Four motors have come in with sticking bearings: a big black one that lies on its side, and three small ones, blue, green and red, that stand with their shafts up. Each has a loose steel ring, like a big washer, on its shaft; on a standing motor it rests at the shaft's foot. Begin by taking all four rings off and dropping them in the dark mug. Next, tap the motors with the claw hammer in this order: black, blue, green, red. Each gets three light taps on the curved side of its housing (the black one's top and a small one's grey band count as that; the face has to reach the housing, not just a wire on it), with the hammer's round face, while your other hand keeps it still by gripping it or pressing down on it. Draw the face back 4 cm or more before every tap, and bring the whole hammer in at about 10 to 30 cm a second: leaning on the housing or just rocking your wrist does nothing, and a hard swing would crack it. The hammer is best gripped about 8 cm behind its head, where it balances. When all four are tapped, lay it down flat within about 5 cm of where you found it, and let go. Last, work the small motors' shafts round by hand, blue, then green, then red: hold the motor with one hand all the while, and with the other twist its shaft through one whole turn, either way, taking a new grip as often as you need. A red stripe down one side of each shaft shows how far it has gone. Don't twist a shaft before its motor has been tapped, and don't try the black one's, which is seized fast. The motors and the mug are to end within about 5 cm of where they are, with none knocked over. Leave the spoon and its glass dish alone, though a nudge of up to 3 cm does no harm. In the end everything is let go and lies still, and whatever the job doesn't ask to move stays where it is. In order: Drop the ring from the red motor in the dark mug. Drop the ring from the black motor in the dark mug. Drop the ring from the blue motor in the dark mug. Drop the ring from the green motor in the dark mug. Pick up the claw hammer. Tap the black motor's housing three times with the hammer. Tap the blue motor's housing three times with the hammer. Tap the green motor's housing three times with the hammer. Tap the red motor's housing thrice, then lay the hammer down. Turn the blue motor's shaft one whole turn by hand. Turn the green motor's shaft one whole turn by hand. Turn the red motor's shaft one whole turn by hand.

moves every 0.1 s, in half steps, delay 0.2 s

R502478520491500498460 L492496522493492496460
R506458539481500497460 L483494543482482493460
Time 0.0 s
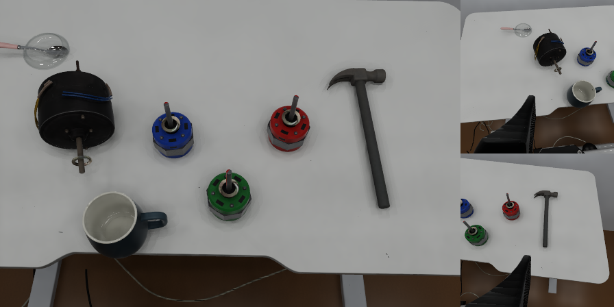C563 R570584278495567574600498508100 L426579279510566574599497489100

R505458538485500496468 L484492541485484493469
R507456550487500494487 L482488550488482493488
R508458562484498494500 L478490557485480493500
R507458579481498495500 L479496569482478493500
R506462586483496496500 L478500573482476493500
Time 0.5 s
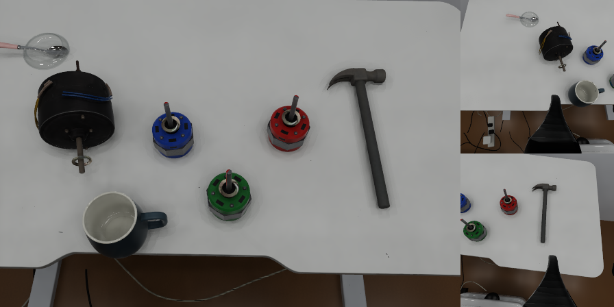C563 R571578285497577564600497509055 L422579287505575566600492501055

R496486583483492496500 L481506573484480494500
R489506579484488494500 L481510573485480496500
R474528572485484496500 L490522568488484495500
R469538568485482496500 L500532560488488495500
R466544563485482496500 L510542550488494495500
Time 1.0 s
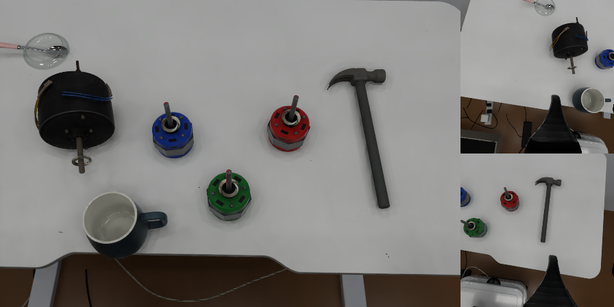C563 R569577299494586551599498516055 L419583300500584555598490517055

R464548561485482496500 L515550544488498495500
R463548560487482494500 L520558538487500497500
R463550560490482494500 L523562535485500496500
R460550560490484494500 L524562533486500498500
R460550560490484494500 L526562532486502498500
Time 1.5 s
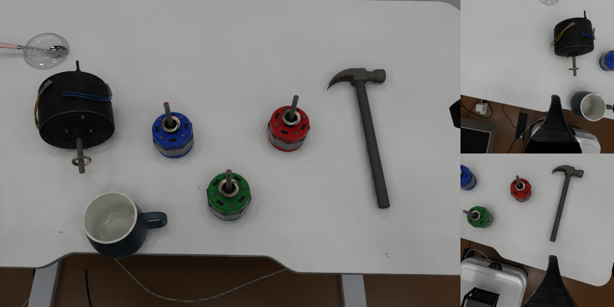C563 R561589310490593536596499528055 L421593308501589546597489521055

R460550560490484494500 L527564530486502498500
R461552559489484491500 L527564530486500498500
R460552558489484491500 L527564530487500500500
R460552558489484491500 L528564529487500500500
R458554556491484492500 L528564529487502500500
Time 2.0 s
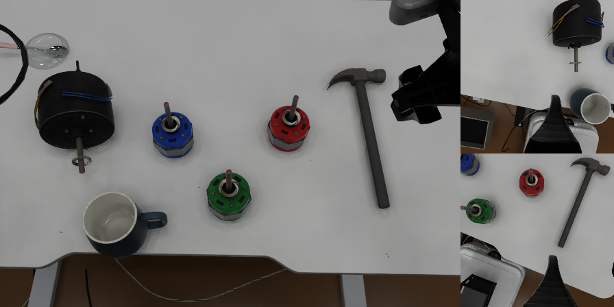C563 R553601320491596525592499539055 L426606314502594535597490522055

R458554556491484492500 L528564529487502500500
R458554556491484492500 L528560532489502501500
R458554556491484492500 L529558534489502501500
R458556556491482492500 L531558534489500501500
R458556553491482492500 L530560533490500499500
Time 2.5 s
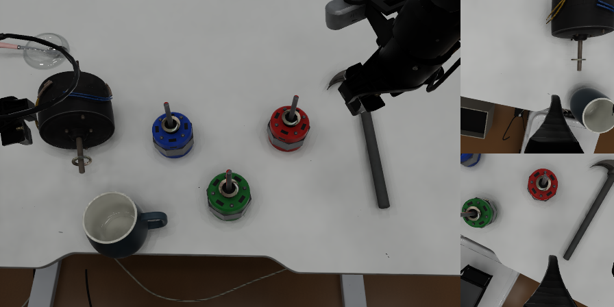C563 R544613330493599515588499547055 L431620318501597524597494522055

R460556550491482492500 L531560531492500501500
R460556548489484491500 L530560530490502502500
R476538529492488494500 L522540524494502501500
R478534526492488494500 L519536521496502502500
R480532527492488494500 L519536518496502502500
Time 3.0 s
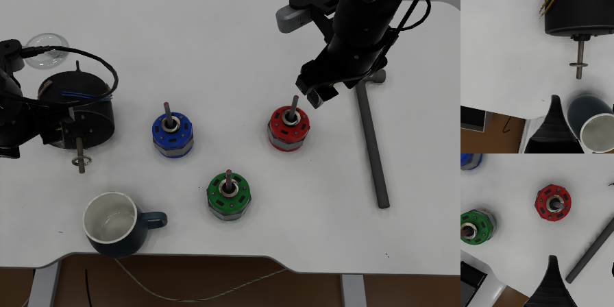C563 R535625340495600508584500555055 L435632323500599516597496523055

R478534529492488494500 L521538518494500501500
R486524517494490495500 L517526514
R488518514497492495500 L515520513497500500500
R490516515497492495500 L514520512
R489516517498492496500 L512520510497502500500
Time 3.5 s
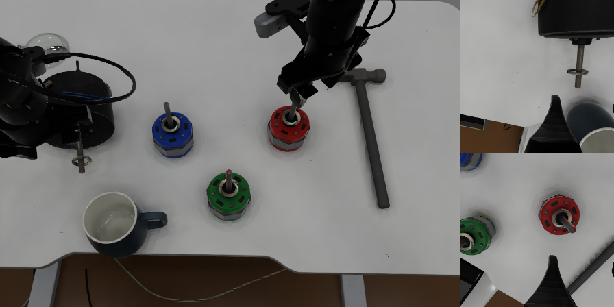C563 R531630344497600503581500559055 L438638326499599513597498523055

R491516514498494496500 L511518509
R494514510497494497500 L511516509499502502500
R494512510495494496500 L512514507
R494512510497494495500 L512514507499502502500
R494510510498494496500 L511514509
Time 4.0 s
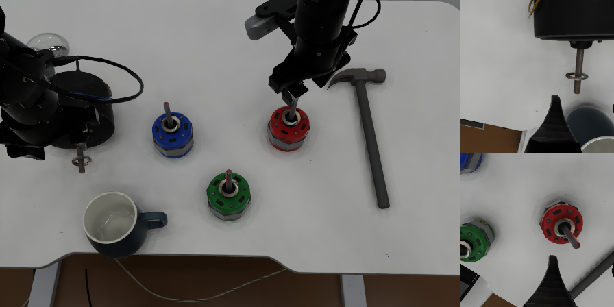C563 R529634347498600502579500561055 L439641327498599511597499524055

R498508506498494496500 L509510508
R500504503 L508506506
L507504504
L506502502
L506502502
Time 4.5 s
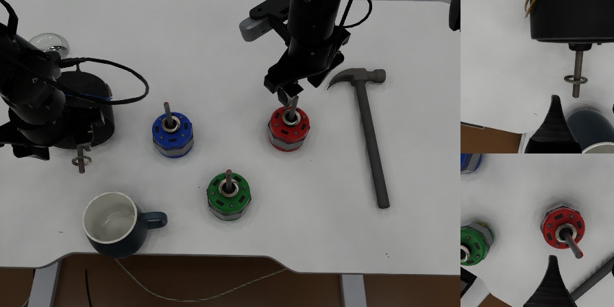C563 R528635348499600500579501562055 L440643328498599511597500523055

L506502502
L506502502
hold
hold
hold
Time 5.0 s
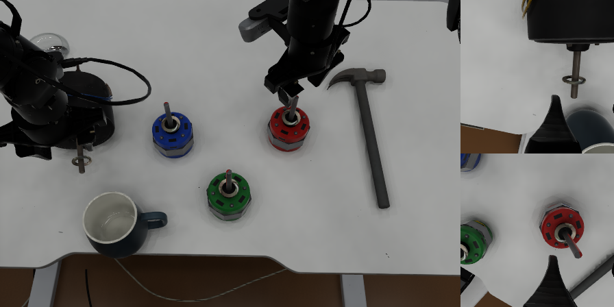C563 R528635348500600500578500563055 L440643328498599511597500523055

hold
R499526502 L500520503
R499552502 L499540504
R499546502 L499534504
R497550503 L499534504
R499548502 L498532506
R498552499 L496534505
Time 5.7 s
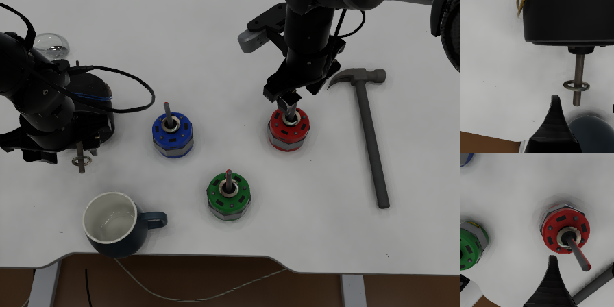C563 R528642348501600499577500564055 L441649328498599511598500522055

R500538497 L497522503
R500532497 L495518503
R501528498 L495516503499498502500
R501528498 L495518503
R501526498 L496516502
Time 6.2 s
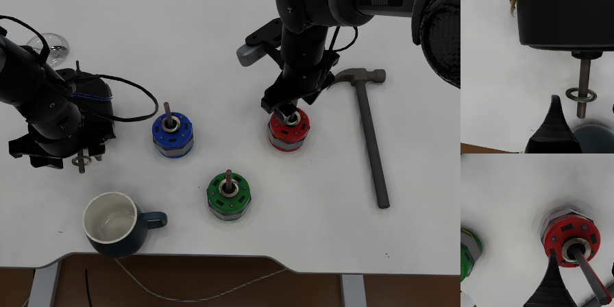C563 R528649348501600499577500564055 L441654329498599511598500522055

R501524498 L496514502
R501524498 L496514502
R501522498 L496512502
R501520498 L496510502
R500512500 L494506501
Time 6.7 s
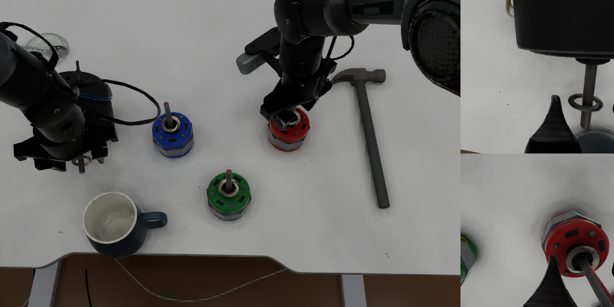C563 R528653348501600499577500564055 L441657329497599510598500522055

R500508500 L494502501
R501506498 L494500501
R500504500 L494500501
L494500501
L496500499
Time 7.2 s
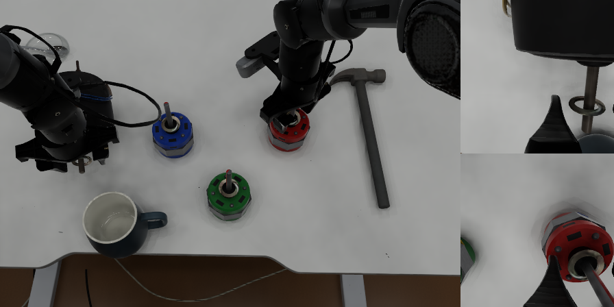C563 R528655348501600499577500564055 L441658329497599510598500522055

hold
R503504497
R503502497
hold
hold
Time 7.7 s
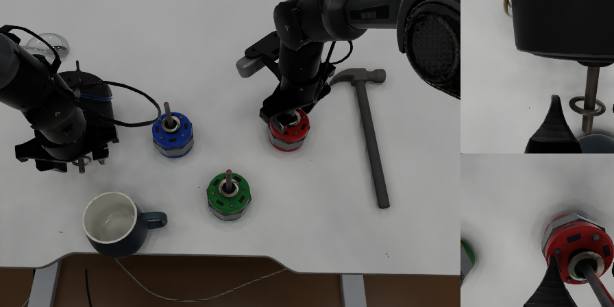C563 R528655348500600500577500564055 L441658329497599510598500522055

hold
R500500500500502500467 L500500500498500499467
R500500500500502500467 L500500500498500499467
R500500500500502500480 L500500500500500500481
R500500500500500500491 L502500501500500500492
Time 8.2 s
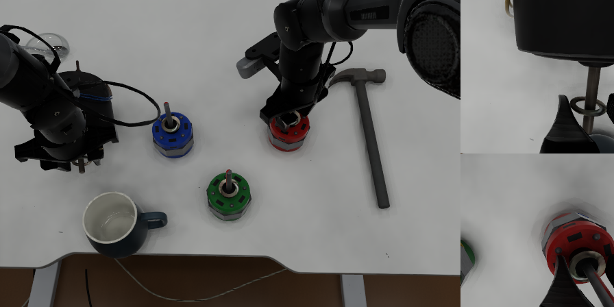C563 R528655348500600500578500563031 L441658329498599510597500522031

R500500500500500500491 L500500500500500500492
R500500500499500502491 L500500500500500500492
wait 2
R498488499 L504498483
R498478499 L508496462
R498466499 L512482445501498498490
